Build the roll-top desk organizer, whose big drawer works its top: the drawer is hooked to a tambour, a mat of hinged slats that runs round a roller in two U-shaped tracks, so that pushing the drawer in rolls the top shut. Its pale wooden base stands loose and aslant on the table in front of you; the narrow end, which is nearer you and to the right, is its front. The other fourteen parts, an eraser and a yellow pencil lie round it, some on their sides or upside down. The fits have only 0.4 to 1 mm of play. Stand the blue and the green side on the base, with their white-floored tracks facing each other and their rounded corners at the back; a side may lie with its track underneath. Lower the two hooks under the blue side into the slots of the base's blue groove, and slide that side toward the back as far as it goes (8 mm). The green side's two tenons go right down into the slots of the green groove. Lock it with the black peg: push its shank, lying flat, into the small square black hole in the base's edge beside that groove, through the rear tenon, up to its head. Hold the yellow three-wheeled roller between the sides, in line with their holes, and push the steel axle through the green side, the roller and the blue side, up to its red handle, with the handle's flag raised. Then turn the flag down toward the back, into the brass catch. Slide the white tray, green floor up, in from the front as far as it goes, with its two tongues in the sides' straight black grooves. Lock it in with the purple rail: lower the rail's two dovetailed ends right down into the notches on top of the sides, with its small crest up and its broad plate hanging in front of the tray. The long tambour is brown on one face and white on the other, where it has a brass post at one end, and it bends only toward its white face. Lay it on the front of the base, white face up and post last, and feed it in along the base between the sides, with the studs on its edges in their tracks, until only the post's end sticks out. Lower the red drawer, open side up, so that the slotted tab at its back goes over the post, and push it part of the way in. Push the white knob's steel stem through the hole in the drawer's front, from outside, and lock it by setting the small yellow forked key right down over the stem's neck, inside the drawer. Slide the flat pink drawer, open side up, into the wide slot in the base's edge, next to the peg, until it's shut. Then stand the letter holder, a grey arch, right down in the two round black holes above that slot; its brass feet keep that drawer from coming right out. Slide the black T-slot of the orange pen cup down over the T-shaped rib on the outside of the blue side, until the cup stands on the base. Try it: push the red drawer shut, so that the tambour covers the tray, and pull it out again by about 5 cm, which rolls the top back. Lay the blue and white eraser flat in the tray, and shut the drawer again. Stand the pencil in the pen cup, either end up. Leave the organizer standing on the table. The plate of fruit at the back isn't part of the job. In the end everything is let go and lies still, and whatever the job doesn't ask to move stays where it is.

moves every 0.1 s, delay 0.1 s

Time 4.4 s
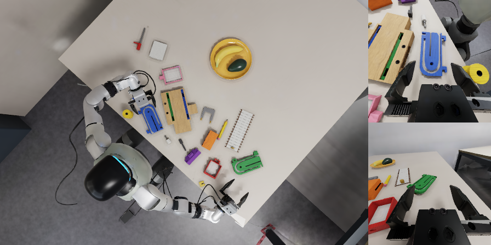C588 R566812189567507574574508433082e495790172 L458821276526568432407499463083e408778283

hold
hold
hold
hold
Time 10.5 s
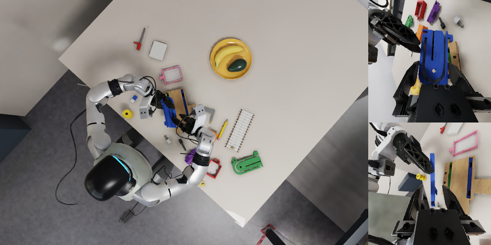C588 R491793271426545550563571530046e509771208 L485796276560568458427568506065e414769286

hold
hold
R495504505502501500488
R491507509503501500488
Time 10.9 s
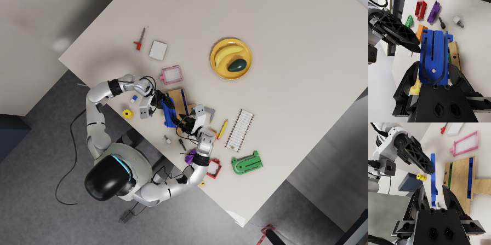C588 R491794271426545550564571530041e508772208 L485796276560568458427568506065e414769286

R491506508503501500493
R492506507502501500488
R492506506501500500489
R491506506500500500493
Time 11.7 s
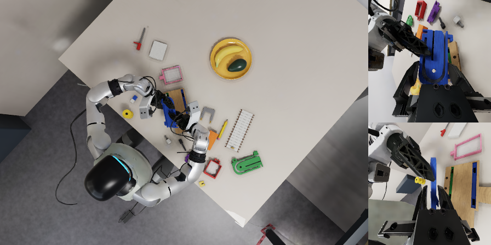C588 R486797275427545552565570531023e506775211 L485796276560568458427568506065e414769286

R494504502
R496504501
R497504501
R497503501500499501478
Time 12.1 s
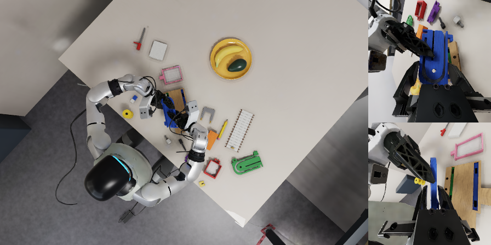C588 R485797276427545552565570531023e505776211 L485796276560568458427568506065e414769286

R498502500500500501478
R498502499500500501490
R498502500500500500491
R499502500500499500491
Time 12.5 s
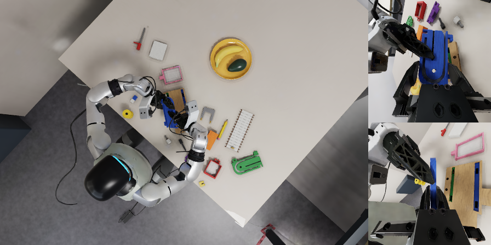C588 R485797276427544552564570531011e505776211 L485796276560568458427568507065e414769286

R499502500
R499502500
hold
hold
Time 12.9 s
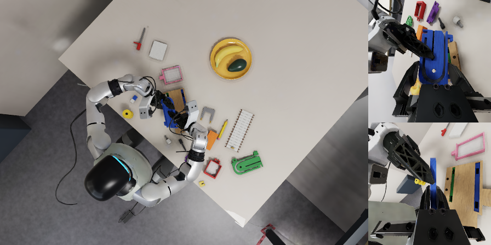C588 R485798276427544552564570531011e505777211 L485796276560568458427568507065e414769286

L500500500500500500514
L500500500500500500512
L500500500500500500510
R501498500
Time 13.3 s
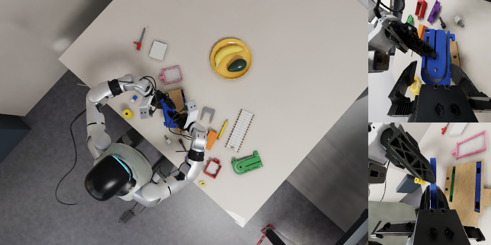C588 R484798276426544551564570532011e505777211 L485796276560568459427568506076e414769286

R501498500
R501498500
R501498501 L493494504
L487487508
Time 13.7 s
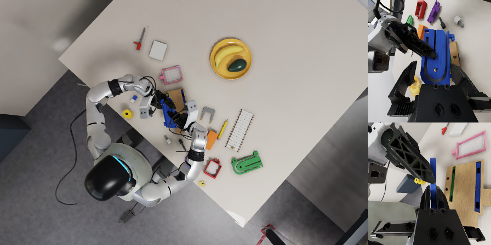C588 R484798276426544551564570531011e505777211 L485796276560568458427568506076e413768286

L482480512
L480476514
R504497494500501498491 L476474514496496499500
R507494489500501496491 L472473513493492499500
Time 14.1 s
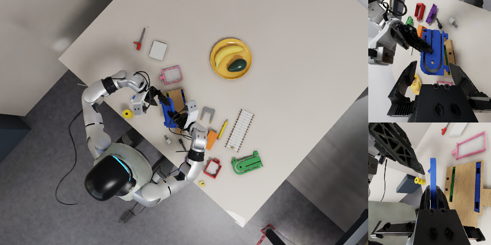C588 R485798276427545552565569531011e505776211 L477789281559569458426567506076e409765286

R505494489500500497491 L479480509494492499500
R507495485499500494491 L481485506491490500500
R512495480498501489491 L480487508488487501500
R519495480497502484491 L480493510486482501492
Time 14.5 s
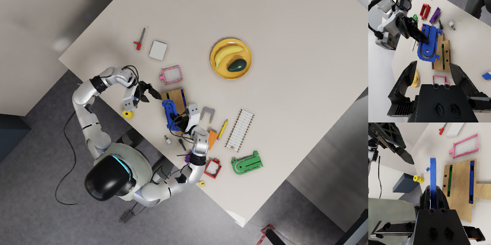C588 R488795272431550552570565530011e507775208 L470784284564566460426567492076e402761284

R519497483496501482491e510480486 L488499508485482500492
R521500493496502480491e508477493 L497510505485482500492
R520503499496501479491 L502516505485481501500
R516509509496501480491 L507524504485481502494
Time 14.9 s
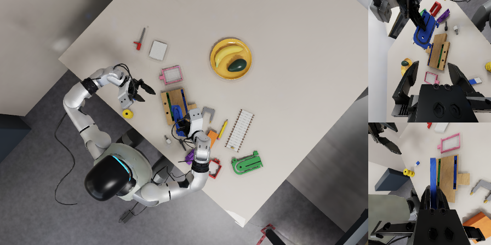C588 R496793268447568551585545527011e510768205 L466786288572559464431561462065e395758281

R519512514496502479491 L510528504486480502495
R518518524496504478491 L516534503485481502500
R517522529496504477491 L518537502486481503500
R513526531496504480491 L521539501487482504500
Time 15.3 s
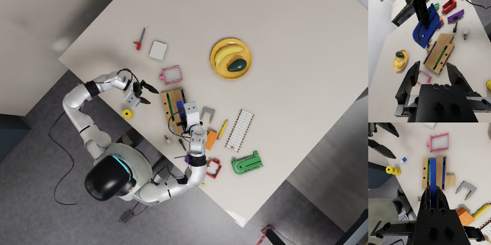C588 R499797275466580548593524526011e508765211 L472795288579554470442551437061e396761281

R512527528497504483491 L519537502490484504500
R509523523497504487491 L516531501492487504500
R509518516498503490491e490498514 L513526502494490503500
R508514512499503493491 L510522502496492503500
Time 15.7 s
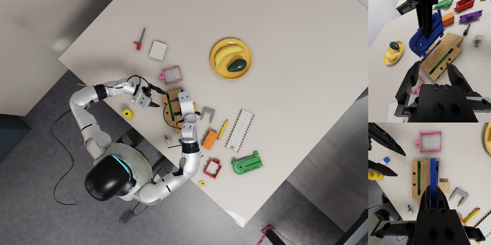C588 R500804284480586546597510523011e504765219 L479805288582553477452542423061e399768282

R506513508499502496491 L509519501497494503500
R502511507499501497491 L506517503498494503500
R503508505500501497491 L504513502499496502500e503511499
R504508504500501497491 L504510502500497501500
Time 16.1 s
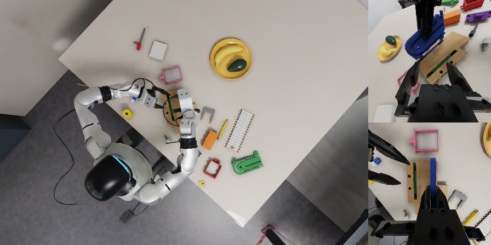C588 R500808286482587546597508522011e502765222 L482810288582552479455537419061e401771283

R505508503 L504508503
R504510501 L503505503501498501500
R504508500 L503506503
R504506499 L504506502500498501500
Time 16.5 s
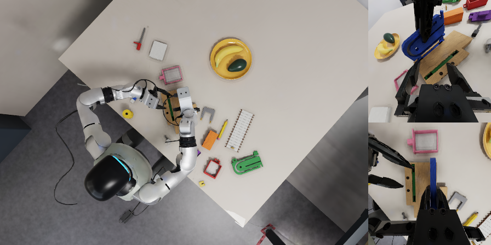C588 R500809287483587547597507522011e501766223 L484812288583553480457535417061e403774282

R504504499 L504506501
R504504498 L501505502
R504504498 L499503502
R504504498 L499502502
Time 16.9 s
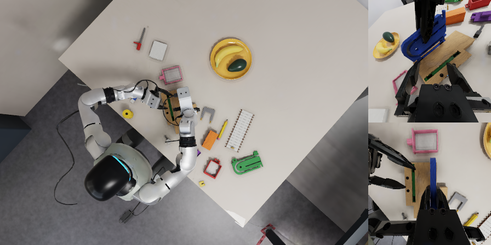C588 R501810287484587547597506522011e501766223 L485813288583552480458535416061e404775282

R503503499 L499502501
R502502499 L499502501
L499501501
hold
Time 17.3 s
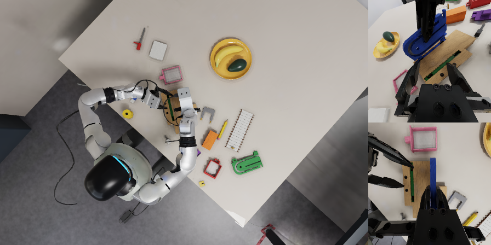C588 R501810287485587546598506521011e501766223 L485814288583553481458535416061e404775282

hold
hold
R501502501
R502505501501500499491
R502505501
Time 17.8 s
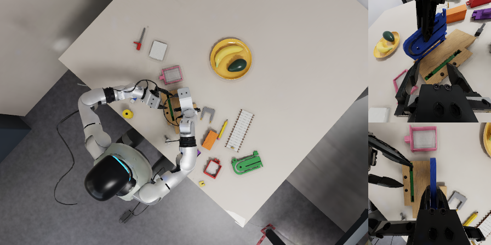C588 R502811287485587546598505521011e501766223 L485814288582553481458535416061e404775282

R501503501
hold
hold
hold
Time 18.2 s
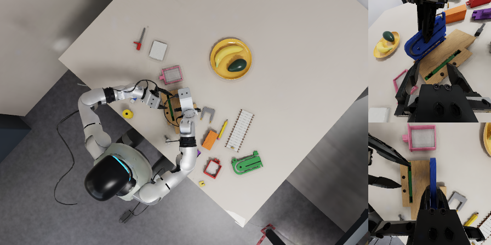C588 R502812287486587547598505521011e501767222 L485814288582553481458535416061e404775282

hold
R499500500
R499501500
R499503500
R499504500
R499504501
R499504501
